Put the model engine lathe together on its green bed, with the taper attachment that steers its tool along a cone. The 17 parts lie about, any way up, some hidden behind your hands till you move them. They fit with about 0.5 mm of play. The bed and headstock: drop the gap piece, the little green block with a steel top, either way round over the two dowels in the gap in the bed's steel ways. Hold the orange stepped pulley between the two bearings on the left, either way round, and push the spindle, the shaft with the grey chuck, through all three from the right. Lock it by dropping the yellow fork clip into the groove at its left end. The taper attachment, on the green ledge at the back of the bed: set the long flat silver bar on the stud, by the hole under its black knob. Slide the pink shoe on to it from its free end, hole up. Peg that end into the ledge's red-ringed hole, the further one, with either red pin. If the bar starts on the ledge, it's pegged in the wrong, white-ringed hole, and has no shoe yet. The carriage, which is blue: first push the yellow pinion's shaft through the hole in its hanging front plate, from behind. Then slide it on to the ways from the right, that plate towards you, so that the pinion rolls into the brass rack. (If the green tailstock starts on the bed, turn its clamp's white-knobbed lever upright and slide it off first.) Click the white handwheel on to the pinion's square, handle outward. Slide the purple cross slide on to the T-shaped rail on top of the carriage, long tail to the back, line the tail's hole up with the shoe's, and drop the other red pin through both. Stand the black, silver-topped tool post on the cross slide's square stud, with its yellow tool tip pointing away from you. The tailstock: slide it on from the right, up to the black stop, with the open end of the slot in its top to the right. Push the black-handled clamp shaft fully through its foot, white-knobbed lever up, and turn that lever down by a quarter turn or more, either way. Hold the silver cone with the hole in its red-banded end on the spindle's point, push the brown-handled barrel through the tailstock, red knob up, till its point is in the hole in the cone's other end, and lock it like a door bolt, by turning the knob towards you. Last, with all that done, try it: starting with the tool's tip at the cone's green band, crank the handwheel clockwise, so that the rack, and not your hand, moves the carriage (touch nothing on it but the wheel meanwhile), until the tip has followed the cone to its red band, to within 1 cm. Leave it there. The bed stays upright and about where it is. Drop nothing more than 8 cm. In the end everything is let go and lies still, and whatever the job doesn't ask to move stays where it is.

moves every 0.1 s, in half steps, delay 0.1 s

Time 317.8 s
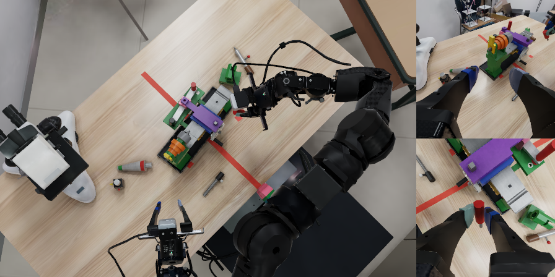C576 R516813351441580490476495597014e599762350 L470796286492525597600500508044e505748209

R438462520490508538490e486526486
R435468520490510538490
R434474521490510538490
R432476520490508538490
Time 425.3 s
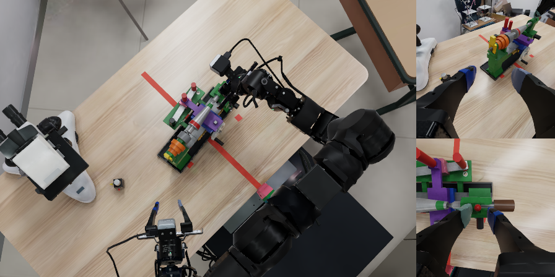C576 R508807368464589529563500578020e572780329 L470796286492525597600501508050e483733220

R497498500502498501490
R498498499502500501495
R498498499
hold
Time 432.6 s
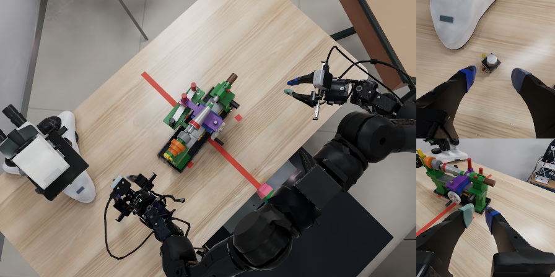C576 R551796363406528518518499598017e629750319 L431833301440564548562500578050e486767240

R519504502497494510500e502478535
R517508498496494505500
R511512499
R503504500
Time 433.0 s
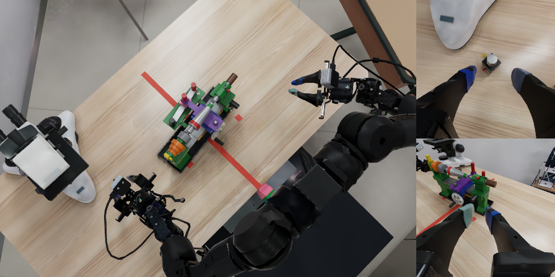C576 R553796363404523515516500599017e629748323 L431833301440564547562500579050e486767240

R503504500
R503504500
R503504500
hold
hold
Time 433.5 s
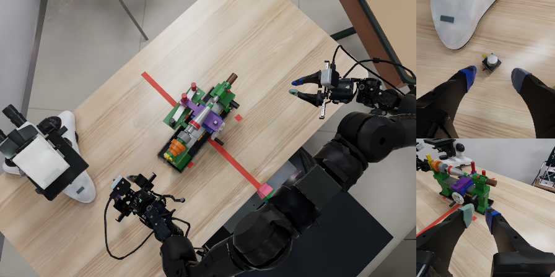C576 R553796363404523515515501599017e629748323 L431833301440564547562500579050e486767240

hold
L491508508500500500487
L483516512501502498487
L486516514501502498492
L487514507
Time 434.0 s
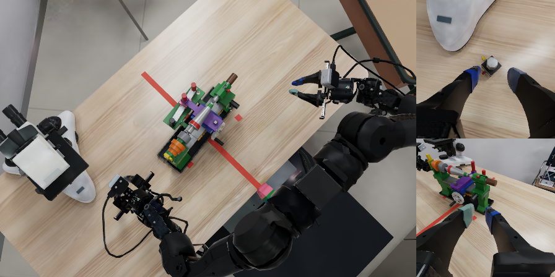C576 R553796363404524515515501599017e629748323 L429835302440565548562499579039e486768243

L490512510
L490510510
L490508510
L490508510
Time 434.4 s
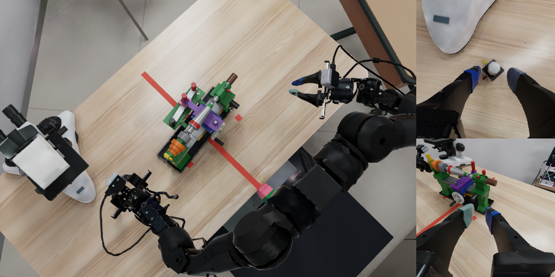C576 R553796363404524515515501599017e629748323 L426837303440565547562500579038e486770248

L490508510
L494506508
L496502505500502500470
L499500504500502500470
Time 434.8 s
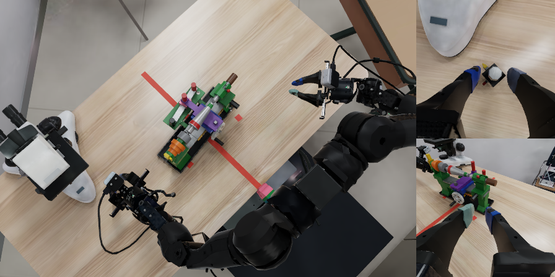C576 R553796363404524515515501599017e629748323 L425839304440565547562500579032e486770251

L500498503502500501483
L502498504502500501493
L500500503500502500493
L500500503500502500493
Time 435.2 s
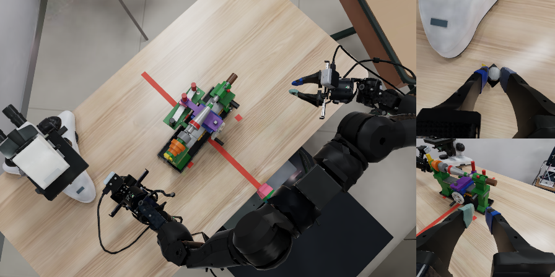C576 R553796363404524515515501599017e629748323 L425839304440565547562500579017e486770251

hold
hold
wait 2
L509474495
L518448487500504500490
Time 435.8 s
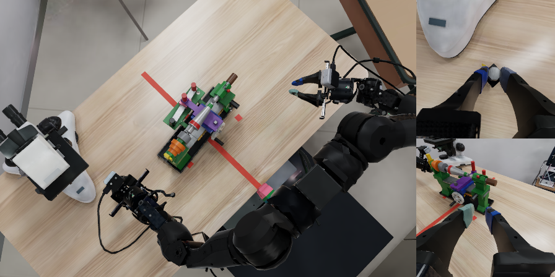C576 R553796363404524515515501599017e629748323 L426837305441565548563500578017e486769248

L538450474502512501490
L554468461500514500490
L570482461500516497490
L549488478500512497490
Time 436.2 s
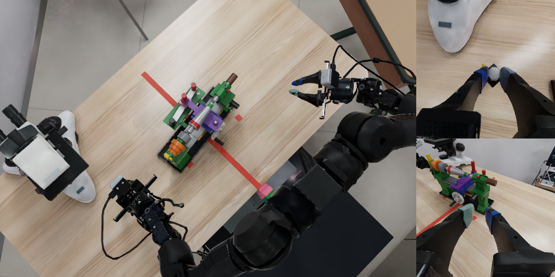C576 R553796363404524515515501599017e629748323 L435830299445565553569499572017e485763236

L545482485500510500490
L557474484500512500490
L572470484500516497490e513468452
L548480488498510499490e512480469
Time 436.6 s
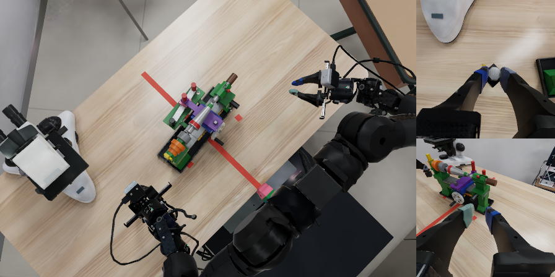C576 R553796363404524515515501599017e629748323 L446825296450565557575499566017e486758228

L548478500500508500490
L559472504500512500490
L572466509501516498490
L549478506500512500490
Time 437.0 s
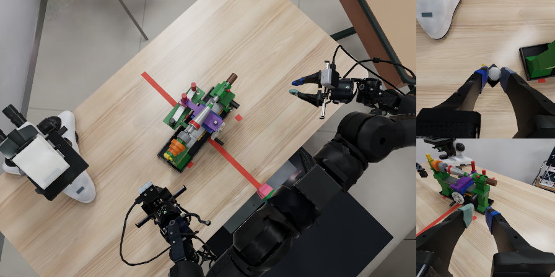C576 R553796363404524515515501599017e629748323 L456819296454565561580499560017e487753223

L548478513500512500490
L556474517497512500490
L570470525498516499490
L550480517500512497490
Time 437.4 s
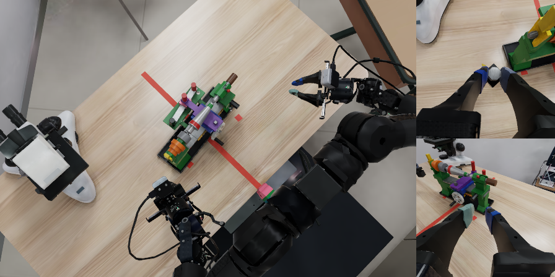C576 R553796363404524515515501599017e629748323 L466814300459564565585500553017e487751222

L545482521500510497490
L549476529499512502490e509516502
L561470542500516500490e510524503
L542476531503510497490
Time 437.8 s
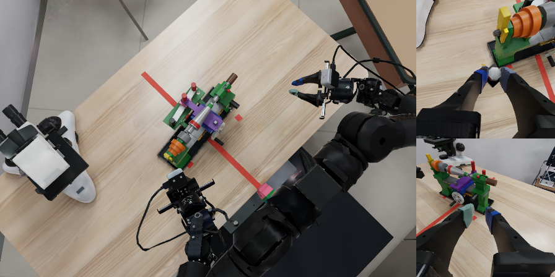C576 R553796363404524515515501599017e629748323 L476810305465565567589502545017e487752223

L539480531503510497490
L543476542502512501490
L554472554501514498490
L538478538501510498490e515538517
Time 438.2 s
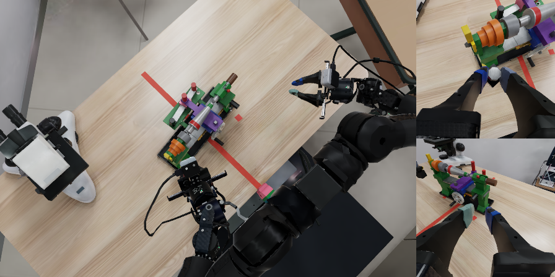C576 R553796363404524515515501599017e629748323 L484807313471566569593501538017e489758226

L531480541503510500490e519542521
L538484546500512500490
L549480557501516498490
L532480543503510500490
